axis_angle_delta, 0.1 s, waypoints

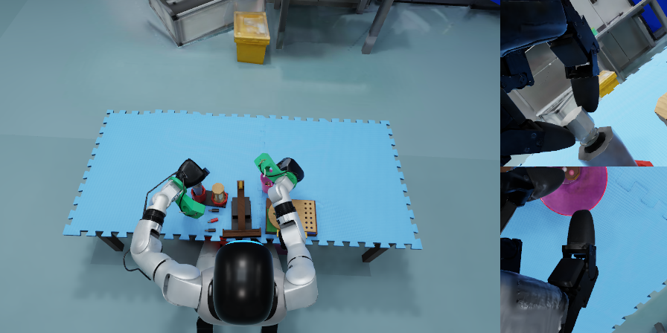R 441 -101 128, 22 45 -86, 91 -41 2, 25, tips 6 70 125, 3 104 119, -42 46 51. L 398 180 143, 39 12 -91, -54 83 -13, 22, tips -5 -75 127, -6 -103 123, -46 -48 60. Camera -132 -2 1105, 52 -1 -85, 1 -100 2

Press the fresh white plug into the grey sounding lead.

right position: 0.0 -0.1 0.0; rotation: 0.82 0.14 -0.55 0.5; gripper: 3.1; thumb: 0.0 0.1 0.0; index: 0.0 -0.1 0.0
left position: -0.2 -0.1 -1.6; rotation: 0.92 -0.07 -0.39 0.8; gripper: 0.0; index: 0.0 0.0 0.0
